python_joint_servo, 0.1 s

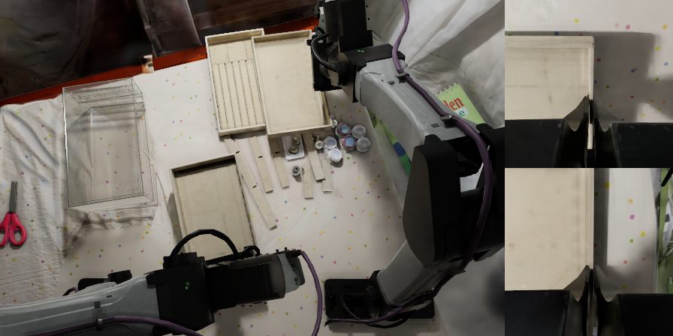R joints 13 109 73 -21 1 4, 431 -134 54, 53 10 -84, 15 -99 -2, 4. L joints -79 63 36 -45 -1 -2, 39 46 62, 8 -30 -95, -97 -24 -1, 4. Camera 67 5 771, 24 0 -97, 0 -100 0
right.servo_j([0.222, 1.910, 1.270, -0.361, 0.025, 0.067])
right.gripper.move(0.004)
left.servo_j([-1.381, 1.099, 0.635, -0.789, -0.026, -0.041])
left.gripper.move(0.004)

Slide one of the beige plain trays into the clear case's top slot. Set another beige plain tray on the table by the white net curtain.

right.servo_j([0.282, 1.845, 1.262, -0.380, 0.072, 0.152])
right.gripper.move(0.000)
left.servo_j([-1.620, 1.104, 0.625, -0.782, -0.121, -0.303])
left.gripper.move(0.000)
